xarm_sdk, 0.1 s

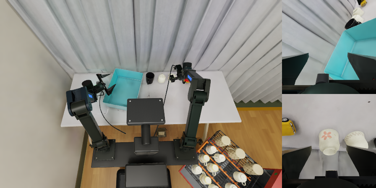R 543 -278 84, 45 16 -88, -24 97 5, 77. L 449 231 205, 69 -71 -16, -53 -34 -78, 84. Camera -84 23 993, 47 0 -88, 0 -100 0
right.set_servo_cartesian([543.3, -277.8, 84.2, 176.4, 28.2, -168.0])
right.set_gripper_position(773)
left.set_servo_cartesian([449.3, 230.9, 204.9, -101.6, -37.4, -128.8])
left.set_gripper_position(848)

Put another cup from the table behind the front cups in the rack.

right.set_servo_cartesian([560.4, -276.6, 88.5, 178.9, 29.1, -167.2])
right.set_gripper_position(782)
left.set_servo_cartesian([449.4, 230.9, 205.2, -101.5, -37.4, -128.9])
left.set_gripper_position(850)
